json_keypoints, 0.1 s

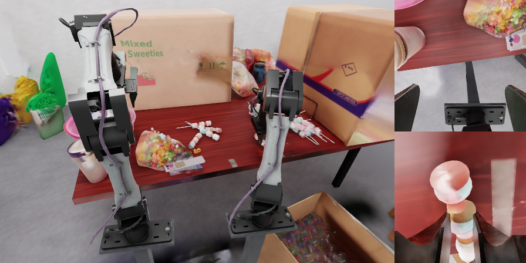R 367 -333 31, 24 -8 -97, 3 -100 9, 20. L 272 232 309, 47 0 -89, -2 -100 -1, 87. Camera -377 59 637, 81 -10 -58, -12 -99 0
{"right": {"points": [338.0, -322.8, 146.7, 366.6, -312.6, 28.8, 367.9, -352.8, 32.6]}, "left": {"points": [216.3, 232.3, 415.5, 271.1, 178.5, 308.9, 273.2, 285.5, 309.7]}}

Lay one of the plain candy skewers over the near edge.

{"right": {"points": [335.7, -326.2, 137.1, 360.3, -318.3, 18.4, 361.0, -355.4, 22.0]}, "left": {"points": [216.2, 232.3, 415.6, 271.0, 178.4, 309.0, 273.1, 285.4, 309.8]}}
